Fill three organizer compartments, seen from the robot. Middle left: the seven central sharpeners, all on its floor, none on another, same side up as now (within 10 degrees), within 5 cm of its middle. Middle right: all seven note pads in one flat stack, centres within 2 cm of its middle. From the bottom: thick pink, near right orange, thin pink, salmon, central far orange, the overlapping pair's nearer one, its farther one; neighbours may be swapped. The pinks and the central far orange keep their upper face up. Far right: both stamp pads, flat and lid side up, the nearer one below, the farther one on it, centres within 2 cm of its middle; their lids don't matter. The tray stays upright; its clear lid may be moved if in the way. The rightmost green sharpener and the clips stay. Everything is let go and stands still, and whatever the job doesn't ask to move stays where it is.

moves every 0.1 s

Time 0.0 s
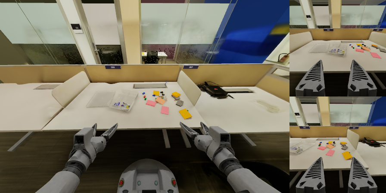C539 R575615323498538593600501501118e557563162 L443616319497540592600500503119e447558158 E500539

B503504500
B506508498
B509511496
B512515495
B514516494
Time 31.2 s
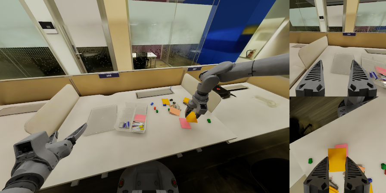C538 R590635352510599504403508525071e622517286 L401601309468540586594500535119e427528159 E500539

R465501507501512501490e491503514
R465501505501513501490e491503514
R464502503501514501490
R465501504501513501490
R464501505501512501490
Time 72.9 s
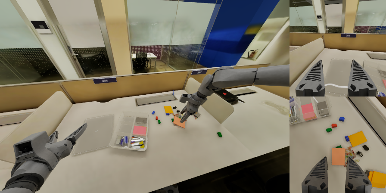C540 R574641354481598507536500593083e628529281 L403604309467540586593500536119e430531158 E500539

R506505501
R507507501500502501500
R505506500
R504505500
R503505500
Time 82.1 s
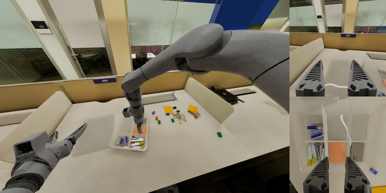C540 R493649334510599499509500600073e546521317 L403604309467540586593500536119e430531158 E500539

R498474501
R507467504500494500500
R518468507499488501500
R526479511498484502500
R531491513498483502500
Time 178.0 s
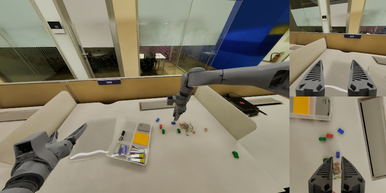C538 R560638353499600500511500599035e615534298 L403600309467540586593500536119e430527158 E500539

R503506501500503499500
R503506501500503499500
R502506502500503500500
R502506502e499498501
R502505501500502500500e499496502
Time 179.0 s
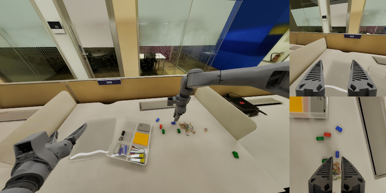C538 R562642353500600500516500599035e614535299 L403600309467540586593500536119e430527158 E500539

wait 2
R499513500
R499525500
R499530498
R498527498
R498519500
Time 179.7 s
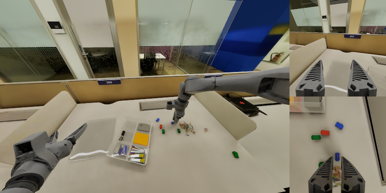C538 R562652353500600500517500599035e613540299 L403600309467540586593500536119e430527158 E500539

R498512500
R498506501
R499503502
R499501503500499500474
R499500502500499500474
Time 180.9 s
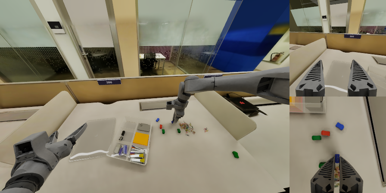C538 R561650353500600499514501599017e613539300 L403600309467540586593500536119e430527158 E500539

R479457494501484500490
R472464492501481500490
R468473493501483501490
R471482491500486500490
R471487491500486500490
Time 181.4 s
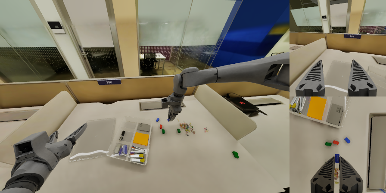C538 R548636348500600499488501599017e610530303 L403600309467540586593500536119e430527158 E500539

R468490489500485500490
R469492488500486500490
R468494488500486500490
R465494488501484500490
R467494489501485500490
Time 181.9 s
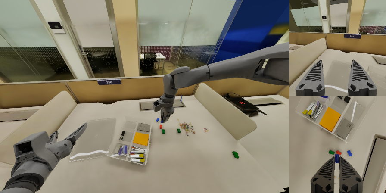C538 R533633342500600499464501593017e603527309 L403600309467540586593500536119e430527158 E500539

R467496488500486500490
R465497488500485500490
R467497489500486500490
R467498489500486500490
R465498489501485500490
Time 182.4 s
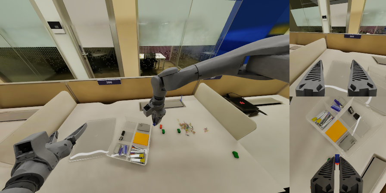C538 R517632336500600500443501582017e592525314 L403600309467540586593500536119e430527158 E500539

R468499489500486500490
R468500488500486500490
R465500488500485501490
R467499487500486501490
R467500488500486500490e471491507
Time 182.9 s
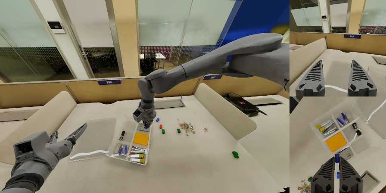C538 R501632330500600499425500566017e580524318 L403600309467540586593500536119e430527158 E500539

R465500487500485500490e467490506
R468499489500486500490
R468499489500486500490
R466499489501485500490
R467499488500486500490
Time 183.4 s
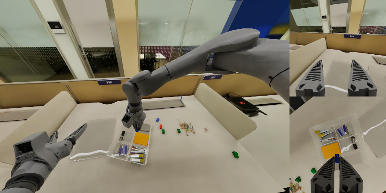C538 R486632324500600500411500546017e566522320 L403600309467540586593500536119e430527158 E500539

R469501487500487500490
R471501489500488500490e470493498
R474501489500489500490e473491497
R479500494501491500490
R488500496500495500490
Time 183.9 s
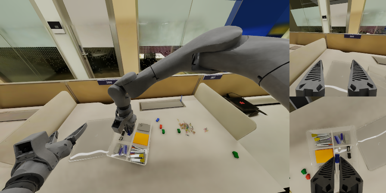C538 R474632319500600499404500529017e554521319 L403600309467540586593500536119e430527158 E500539

R491503498500496500490
R491505498500495500490e488494498
R492506496500495500490e487493497
R492503498501496500490
R494502498
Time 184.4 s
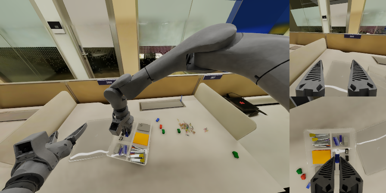C538 R470634317500600500403500523017e550520318 L403600309467540586593500536119e430527158 E500539

R495503499500498500490
R495503499500497500490
R495504499500497500490
R496504498500497500490
R499503499e495496498
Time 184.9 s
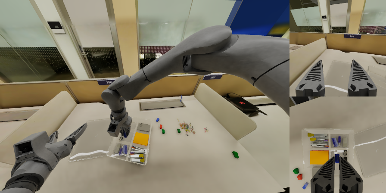C538 R468636317500600500402500519017e548520318 L403600309467540586593500536119e430527158 E500539

Re496495499
R499499501
hold
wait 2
R499514500
R500528500
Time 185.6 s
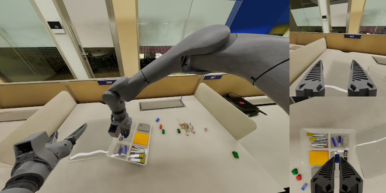C538 R468639317500600500402500519017e547521318 L403600309467540586593500536119e430527158 E500539

R499530497
R498525495
R499523497
R500522499e500524499
R499517499e501522499
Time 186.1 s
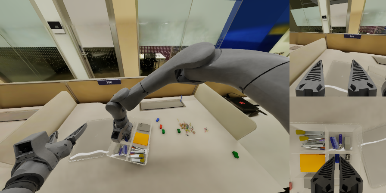C538 R467651316500600500402500518017e545529317 L403600309467540586593500536119e430527158 E500539

R500512497
R500507499
R500504501
R501503501500501500514
R501502501500500500505
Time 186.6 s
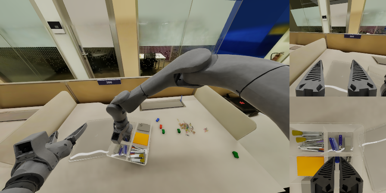C538 R467653315500600499402500519021e545533317 L403600309467540586593500536119e430527158 E500539

hold
hold
hold
hold
hold
R500487500
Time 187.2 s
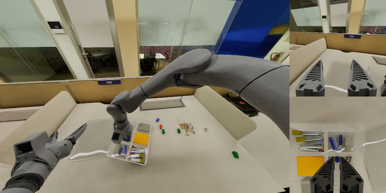C538 R467653316500600499402500518022e546532317 L403600309467540586593500536119e430527158 E500539

R500474500
R502456500
R505447501
R518462506501500499507e520474504
R531482509501499499507
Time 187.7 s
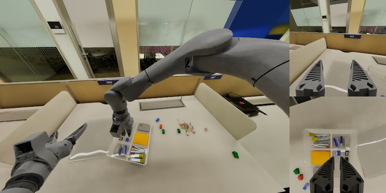C538 R472636317500600500402500518025e552521319 L403600309467540586593500536119e430527158 E500539

R537491510500499500505
R537494510500499500505
R536496510500499500505
R536498509
R536498509500499500505e532485496
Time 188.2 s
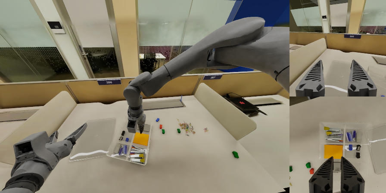C538 R490635321501600499401501516032e568516319 L403600309467540586593500536119e430527158 E500539

R536497509500498501505e531485495
R534496510
R535497509
R535497509501499500500
R534497508
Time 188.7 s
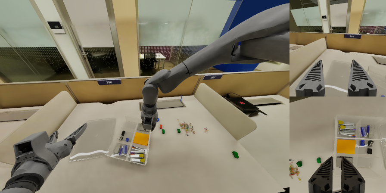C538 R508635326501600500401501514034e584511316 L403600309467540586593500536119e430527158 E500539

R534497508500498500500
R535497509
R534497509e532501486
R533500508500499501500e531504485
R533503506
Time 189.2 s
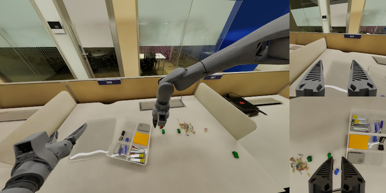C538 R526636331501600500401501512034e597511310 L403600309467540586593500536119e430527158 E500539

R526502505500499500500
R519501505
R511500503
R507503502
R506507502500499501500
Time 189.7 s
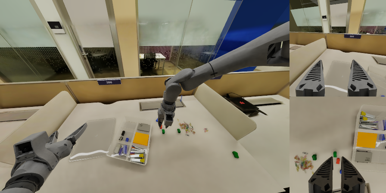C538 R534637333501600500401501511034e603511307 L403600309467540586593500536119e430527158 E500539

R506508502
R505507501
R503505501
R503504500
R503504500
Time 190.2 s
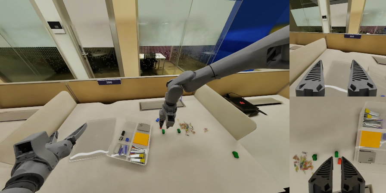C538 R536640333500600500401500510034e605513306 L403600309467540586593500536119e430527158 E500539

R503505500
R503505501
R502503500500499500500
hold
Re501505500
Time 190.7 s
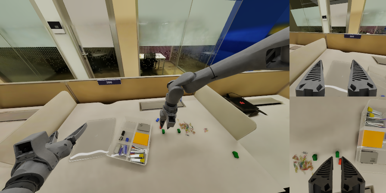C538 R537642334500600500400500510034e605514306 L403600309467540586593500536119e430527158 E500539

Re501505500
hold
hold
hold
R499511499
R499524499500498500500
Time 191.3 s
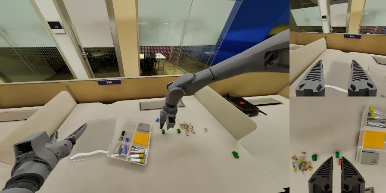C538 R537644333500600500400500509034e605516306 L403600309467540586593500536119e430527158 E500539

R499529499
R501528499
R501520499
R501514499
R501508501
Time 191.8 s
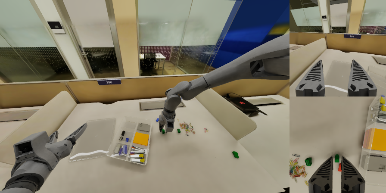C538 R537654333500600500400500508034e603521308 L403600309467540586593500536119e430527158 E500539

R501505501
R501503501500501500474
R501502501500501500474
R501502501500500500488
R500502501500500500492
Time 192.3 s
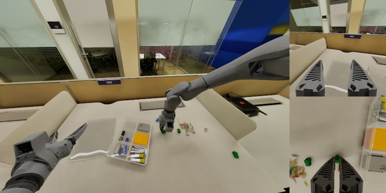C538 R537654333500600500400500508017e603521308 L403600309467540586593500536119e430527158 E500539

R500502501500500500492
R500502501500501500492
R500491500
R500480500
R494461500e508487494
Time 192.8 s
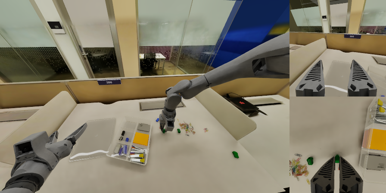C538 R536649333500600499400500508017e603519308 L403600309467540586593500536119e430527158 E500539

R487449501500502500490e506483494
R473455498
R460464497501502500490
R458480496
R462493496500501500490
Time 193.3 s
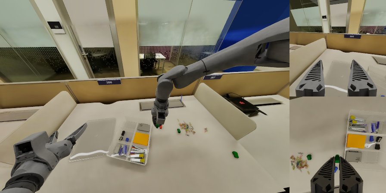C538 R520632332500600500401500511017e596513311 L403600309467540586593500536119e430527158 E500539

R464499496
R464501496500502499490
R464501495
R464502495499502500490
R463501495
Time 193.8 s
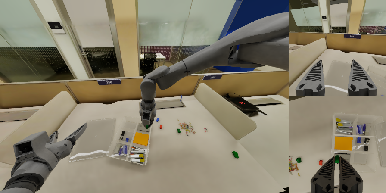C538 R504632330500600500401500513017e583515317 L403600309467540586593500536119e430527158 E500539

R463501495500502500490e463500508
R463501495e462499506
R462500497500501499490
R461500496500502500490
R465502495
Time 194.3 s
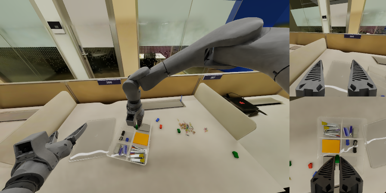C538 R484632329500600500401500516017e564517319 L403600309467540586593500536119e430527158 E500539

R478501496
R482502496e479497499
R481502496e478496498
R481501499500501500490
R484501499
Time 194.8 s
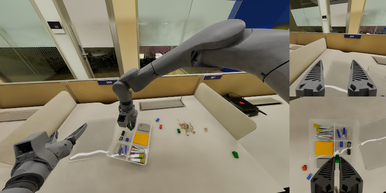C538 R475633328500600500402500517017e555517319 L403600309467540586593500536119e430527158 E500539

R490501498
R493503497
R493504497e490496498
R493504497e489495498
R494502501
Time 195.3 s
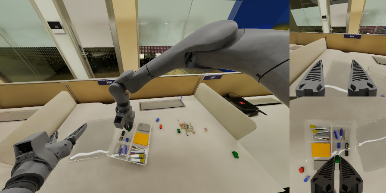C538 R471634327500600500402500518017e550518318 L403600309467540586593500536119e430527158 E500539

R495502500
R496504499
R496505498
R497504499
R498502500
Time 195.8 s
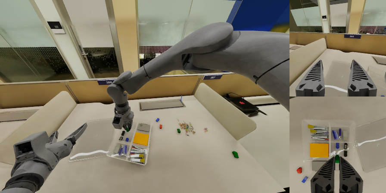C538 R469635327500600500402500518017e548519318 L403600309467540586593500536119e430527158 E500539

hold
hold
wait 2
R500515498500502500490
R500529497
R500530499
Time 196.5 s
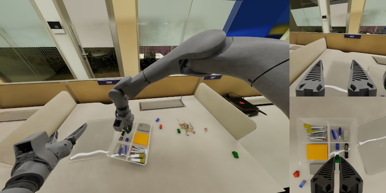C538 R470642326500600500402500519017e547523318 L403600309467540586593500536119e430527158 E500539

R500524502
R499522503
R499522501e499523499
R499517500e500520499
R500511498
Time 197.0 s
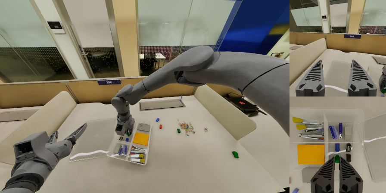C538 R469652326500600500402500519017e547531318 L403600309467540586593500536119e430527158 E500539

R500505501
R500503502
R500502502500500500514
R501501502500500500505
R501501502
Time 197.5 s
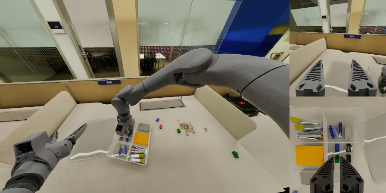C538 R469653326500600499402500519023e547532318 L403600309467540586593500536119e430527158 E500539

R501500502
R501500502
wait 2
R500487501
R500474500
R501456499500502500507
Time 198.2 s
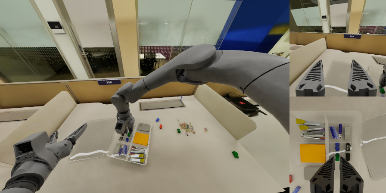C538 R470647327500600499402500519023e548529318 L403600309467540586593500536119e430527158 E500539

R504447500500504500507
R518461504501509500513e522473503
R531479505501513500510
R537492502500516500513
R535495503500516500509
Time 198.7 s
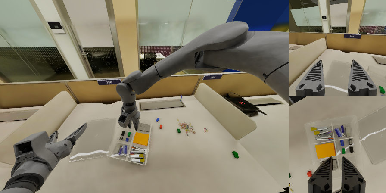C538 R481635327500600499407500537040e560518319 L403600309467540586593500536119e430527158 E500539

R533498503500514500506
R533498503500514500510
R536499503500515500509
R532499503500514500505
R532498502500514500500
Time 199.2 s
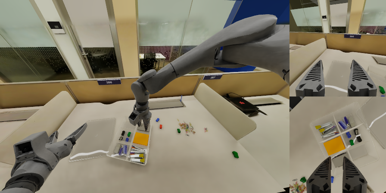C538 R498635329500600499419501558050e573516319 L403600309467540586593500536119e430527158 E500539

R535498502500515500500
R533499502500514500500
R533499503501514501500e532504492
R536499502501515501500e534506490
R532499501500514500500
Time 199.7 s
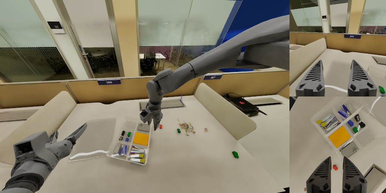C538 R513634330500600500434500575050e587516316 L403600309467540586593500536119e430527158 E500539

R532499501499514500500
R535500501500515500500
R533499502500514500500
R533499502500513500500
R535498502500515500500
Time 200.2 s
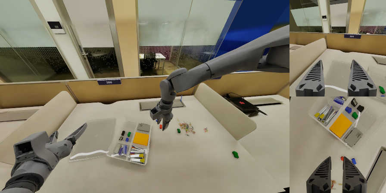C538 R531635332500600500455501589050e601517309 L403600309467540586593500536119e430527158 E500539

R533498501500514500500e528508482
R533499502500514501500e528510480
R535500501500515501500
R533500501500514500500
R532499502500514500500
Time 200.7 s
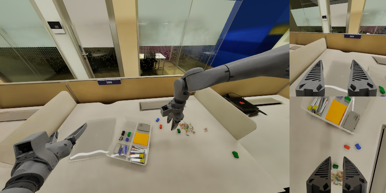C538 R547635333500600500478500598050e614520300 L403600309467540586593500536119e430527158 E500539

R534500502500515500500
R535502502500515500500
R530504501500513500500
R522503501500510500500
R517506501500509500500
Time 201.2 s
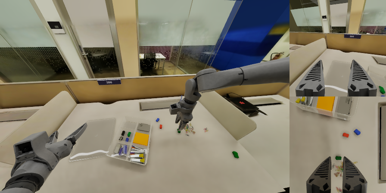C538 R561636334500600500498500600050e621523291 L403600309467540586593500536119e430527158 E500539

R513509501500508500500
R511510500500507500500
R508508500500506501500
R506506500500505501500
R505504500500504500500
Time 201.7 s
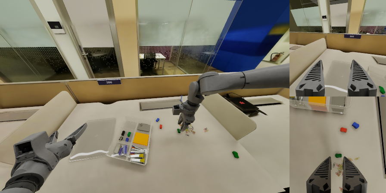C538 R566641334500600500508500600050e623526288 L403600309467540586593500536119e430527158 E500539

R504503501
R504503501500503500500
R504504501500503500500
R503504500500503500500e500497500
R502502500e500495500
